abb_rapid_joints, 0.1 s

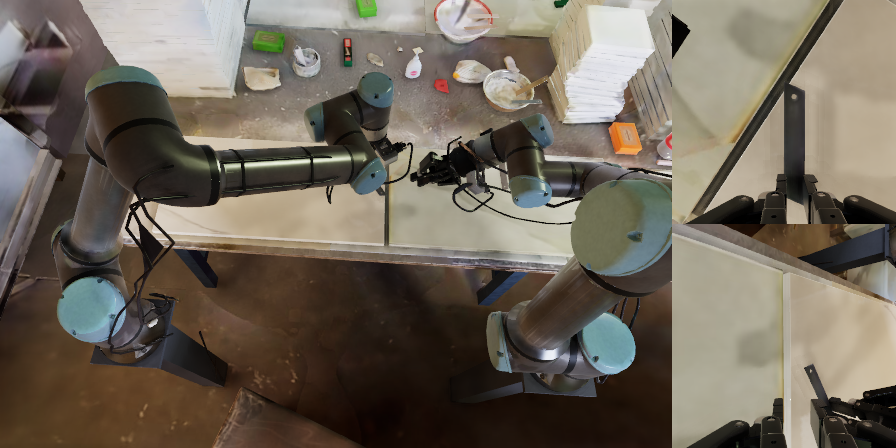R joints 91 -82 132 -141 -45 2, 407 -169 92, 0 71 -70, 0 70 71, 26. L joints 29 -55 83 -118 -90 -94, 456 -37 51, 1 0 -100, -55 83 0, 17. Camera -198 11 1064, 43 2 -90, 6 -100 1
T_ROB_R: MoveAbsJ [91.2,-82.2,131.9,-140.6,-45.0,1.7], vmax, fine, tool0;
T_ROB_R: g_MoveTo 25.8;
T_ROB_L: MoveAbsJ [29.4,-54.9,82.9,-118.2,-89.7,-94.0], vmax, fine, tool0;
T_ROB_L: g_MoveTo 16.8;

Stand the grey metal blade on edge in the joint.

T_ROB_R: MoveAbsJ [91.8,-81.9,131.7,-141.4,-45.1,2.6], vmax, fine, tool0;
T_ROB_R: g_MoveTo 26.3;
T_ROB_L: MoveAbsJ [29.9,-57.3,88.8,-128.5,-92.0,-88.6], vmax, fine, tool0;
T_ROB_L: g_MoveTo 0.0;
